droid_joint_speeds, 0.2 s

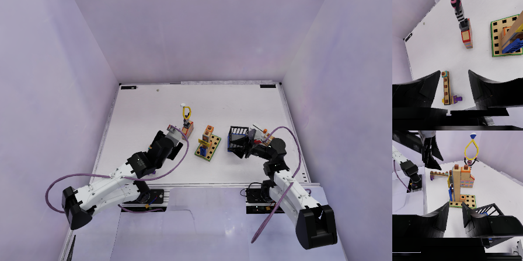R joints 9 42 10 33 -59 1, 198 -127 177, 37 93 -1, 93 -37 -2, 35. L joints -52 46 36 -29 -33 2, 219 180 163, 84 -18 -51, -40 -84 -36, 72. Camera -178 27 953, 51 1 -86, 0 -100 -2

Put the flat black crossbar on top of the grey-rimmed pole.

[0.00, 0.00, 0.00, 0.00, 0.00, 0.00, 0.57, 0.46, 0.01, 0.18, -0.52, 0.30, 0.09, 0.12]
